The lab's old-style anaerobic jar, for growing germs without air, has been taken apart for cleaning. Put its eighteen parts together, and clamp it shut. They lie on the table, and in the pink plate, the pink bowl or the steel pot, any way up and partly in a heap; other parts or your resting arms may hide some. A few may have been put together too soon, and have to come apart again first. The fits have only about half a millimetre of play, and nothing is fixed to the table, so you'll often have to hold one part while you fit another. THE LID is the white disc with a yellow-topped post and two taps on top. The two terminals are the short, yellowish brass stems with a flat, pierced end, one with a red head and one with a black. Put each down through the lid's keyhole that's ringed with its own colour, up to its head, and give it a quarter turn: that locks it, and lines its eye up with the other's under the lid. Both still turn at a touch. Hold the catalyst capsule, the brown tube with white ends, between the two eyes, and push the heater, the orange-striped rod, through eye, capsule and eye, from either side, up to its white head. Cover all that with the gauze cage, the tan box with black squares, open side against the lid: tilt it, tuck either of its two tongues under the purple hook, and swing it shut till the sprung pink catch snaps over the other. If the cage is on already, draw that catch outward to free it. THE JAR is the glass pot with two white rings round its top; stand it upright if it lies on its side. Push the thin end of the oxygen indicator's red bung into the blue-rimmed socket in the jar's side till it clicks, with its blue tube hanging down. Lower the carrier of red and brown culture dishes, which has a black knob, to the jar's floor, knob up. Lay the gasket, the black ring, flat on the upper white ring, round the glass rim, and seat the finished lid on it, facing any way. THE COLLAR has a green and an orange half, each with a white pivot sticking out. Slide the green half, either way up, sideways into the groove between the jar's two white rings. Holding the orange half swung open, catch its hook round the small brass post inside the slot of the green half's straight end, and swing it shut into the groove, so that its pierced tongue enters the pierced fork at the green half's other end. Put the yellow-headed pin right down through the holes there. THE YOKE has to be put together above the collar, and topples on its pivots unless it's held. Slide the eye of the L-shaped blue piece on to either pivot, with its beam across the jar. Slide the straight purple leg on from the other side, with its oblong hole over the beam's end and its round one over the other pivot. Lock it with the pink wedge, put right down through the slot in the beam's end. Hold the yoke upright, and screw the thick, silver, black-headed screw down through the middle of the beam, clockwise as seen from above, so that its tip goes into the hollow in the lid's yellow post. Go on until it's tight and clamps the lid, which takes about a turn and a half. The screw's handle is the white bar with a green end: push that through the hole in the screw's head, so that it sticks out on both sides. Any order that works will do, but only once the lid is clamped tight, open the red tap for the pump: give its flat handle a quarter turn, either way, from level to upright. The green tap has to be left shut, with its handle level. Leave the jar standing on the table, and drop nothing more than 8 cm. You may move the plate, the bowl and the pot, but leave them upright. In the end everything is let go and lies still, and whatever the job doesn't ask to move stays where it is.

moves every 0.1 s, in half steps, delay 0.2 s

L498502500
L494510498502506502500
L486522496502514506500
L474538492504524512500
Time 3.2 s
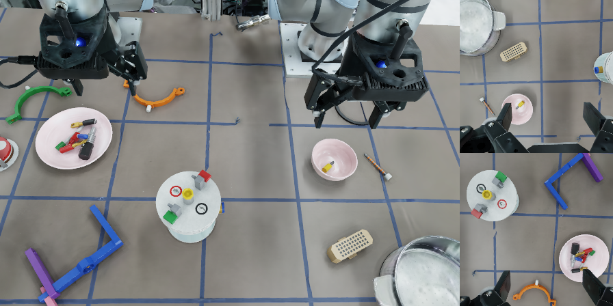C561 R453621345498600501400498494088 L554617327504599483400504500087

L464554491504532516500
L454568489506542522500
L444580487504550526500
L436588487505558532500
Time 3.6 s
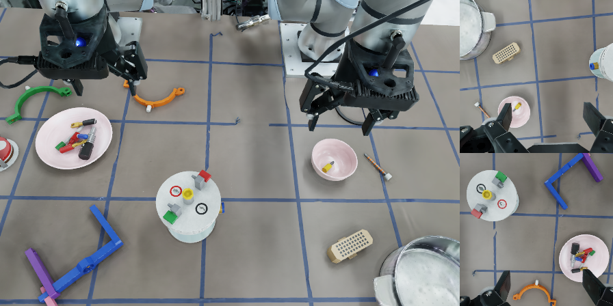C561 R453621345498600501400498494088 L552620327499599485400500508087

L430594485501564536500
L424596487497568540500
L420596487493572544500
L418594489487574548500
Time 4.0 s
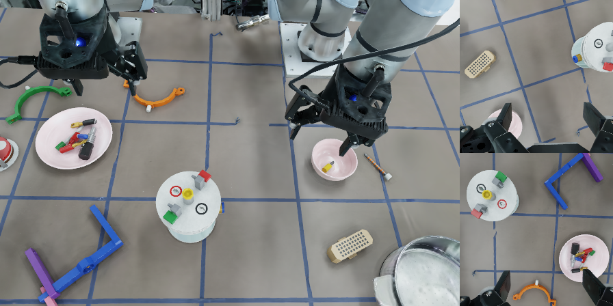C561 R453621345498600501400498494088 L544631325483598489406487531087

L416590489481574550500
L418584491475574554500
L420576491469570555500
L424566493463568557500
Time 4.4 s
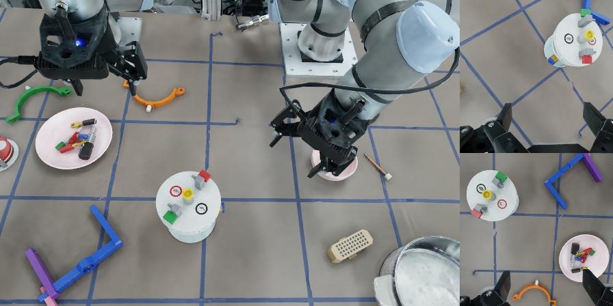C561 R453621345498600501400498494088 L534642324462592493423473558087

L428556493457562557500
L436546495453558555500
L442538495451552553500
L450528495449546551500
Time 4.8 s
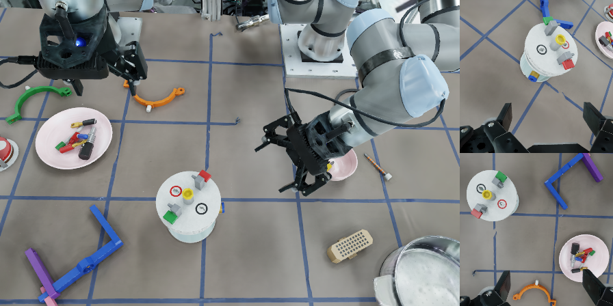C561 R453621345498600501400498494088 L525651323440580495451468581087

L458522495449538549500
L466516495451532545500
L472510494453526541500
L480506496457520535500
